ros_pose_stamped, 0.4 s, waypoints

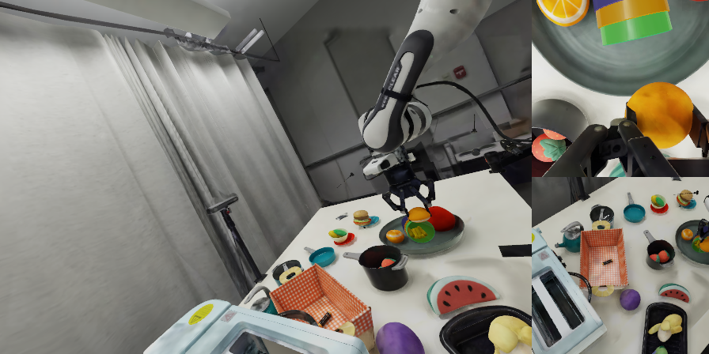R 478 -254 129, -5 9 -99, -98 -19 3, 47. Camera 343 449 469, 66 -75 -6, -69 -58 -44
pose: {position: {x: 0.4776, y: -0.2543, z: 0.1295}, orientation: {x: -0.768, y: 0.638, z: 0.048, w: 0.019}}
gripper: {position: 0.0468}

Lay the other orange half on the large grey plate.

pose: {position: {x: 0.4777, y: -0.2681, z: 0.0707}, orientation: {x: -0.794, y: 0.607, z: 0.032, w: 0.016}}
gripper: {position: 0.0068}
